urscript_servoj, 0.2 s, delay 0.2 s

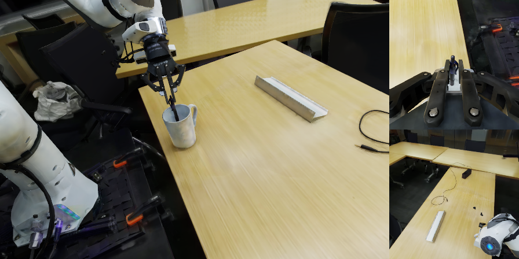R joints 21 2 9 -140 -32 106 147, 355 65 191, -15 -66 -73, -98 18 4, 15. Camera 255 -492 556, 19 72 -66, 90 -40 -18
servoj([0.3670, 0.0390, 0.1566, -2.4388, -0.5533, 1.8534, 2.5725])
rq_move(213)

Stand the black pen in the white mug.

servoj([0.3653, 0.1192, 0.1477, -2.4417, -0.6098, 1.9174, 2.6469])
rq_move(254)
